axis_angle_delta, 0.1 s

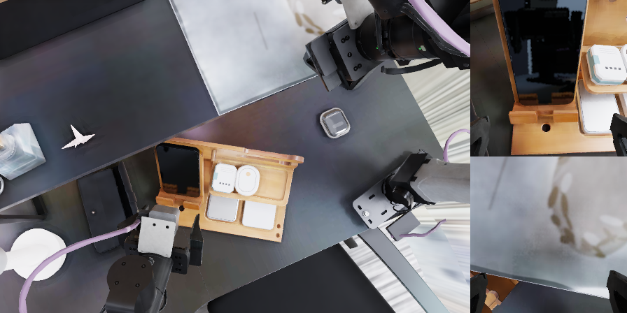R 270 -259 311, 47 0 -88, 0 -100 0, 90. L 221 99 139, 56 -57 -60, -71 -70 1, 90. Camera 151 5 787, 14 -10 -99, -58 -81 0

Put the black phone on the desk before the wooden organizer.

left position: 0.2 -0.1 0.2; rotation: -0.37 -0.84 0.41 1.2
